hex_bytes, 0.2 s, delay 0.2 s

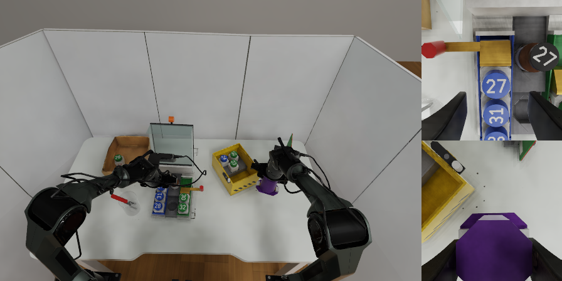R 245 742 454, 10 96 27, 94 -1 -34, 57. L -193 791 455, 2 94 33, 100 0 -7, 55. Camera 923, 1 76 65, 100 -2 0

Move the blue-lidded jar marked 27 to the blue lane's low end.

85270B80389980466BD708008008008008008006FE
